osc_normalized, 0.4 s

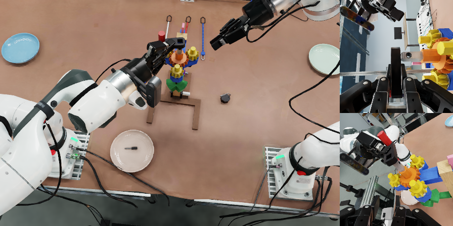R 218 -86 535, -43 74 -52, 80 5 -60, 31. L 200 51 537, 79 -61 -5, -3 4 -100, 17. Camera -283 21 1153, 39 2 -92, 8 -100 1

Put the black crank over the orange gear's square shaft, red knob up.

[0.000, 0.000, 0.000, 0.000, 0.000, 0.000, 0.31, 0.003, 0.000, -0.010, 0.000, 0.000, 0.000, 1.00]
